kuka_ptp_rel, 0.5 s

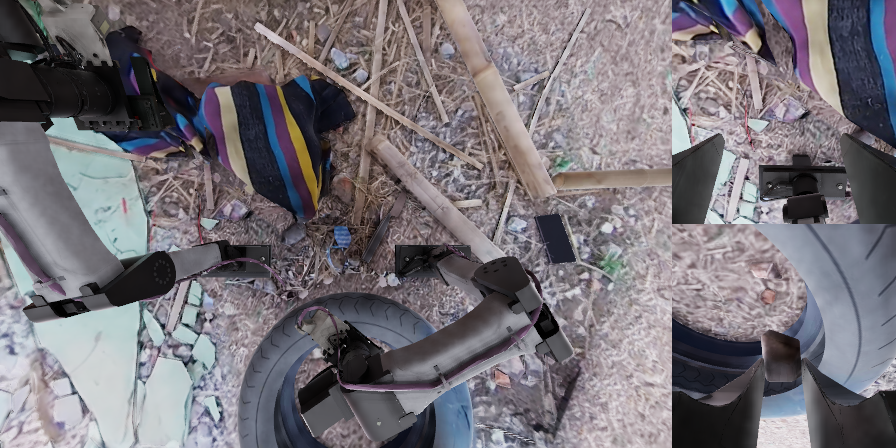R joints 121 96 90 -78 -6 69, -201 -62 273, -14 4 -99, 78 -61 -13, 28. L joints 12 85 111 -87 5 10, 277 350 408, 49 1 -87, 1 -100 -1, 87. Camera 53 3 854, 7 -1 -100, 0 -100 1

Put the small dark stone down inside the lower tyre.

R: PTP_REL {A1 9.61, A2 9.60, A3 3.46, A4 5.17, A5 -0.11, A6 -5.41}
R: GRIP(10.2)
